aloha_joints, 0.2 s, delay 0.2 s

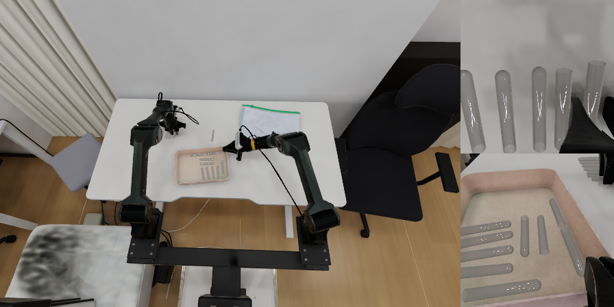R joints 17 162 -97 -85 -65 29, 392 35 54, -2 94 -35, 100 1 -1, 4. L joints -1 157 -123 2 56 1, 507 315 13, 1 1 -100, -3 -100 -1, 20. Camera -187 -24 1106, 47 3 -88, 4 -100 -1
[-0.013, 2.741, -2.155, 0.033, 0.976, 0.020, 0.20, 0.301, 2.834, -1.688, -1.475, -1.136, 0.499, 0.04]

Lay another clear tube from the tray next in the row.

[-0.030, 2.591, -1.987, 0.026, 0.967, -0.024, 0.19, 0.304, 2.836, -1.679, -1.480, -1.111, 0.501, 0.03]
